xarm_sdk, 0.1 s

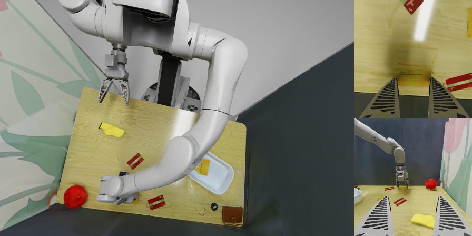R 168 -198 216, 97 12 -21, 12 -99 0, 119. L 617 -37 29, 33 7 -94, -21 98 -1, 80. Base. Camera 323 151 993, -19 -4 -98, -23 97 0
right.set_servo_cartesian([167.6, -197.6, 216.3, 179.9, -77.8, 7.3])
right.set_gripper_position(842)
left.set_servo_cartesian([616.8, -37.3, 29.1, -179.7, 19.7, -167.9])
left.set_gripper_position(567)
base.move(0.0, 0.0, 0.0)

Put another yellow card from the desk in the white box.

right.set_servo_cartesian([167.8, -197.6, 216.1, 180.0, -77.7, 7.2])
right.set_gripper_position(841)
left.set_servo_cartesian([615.2, -37.5, 64.9, -179.8, 19.5, -167.9])
left.set_gripper_position(551)
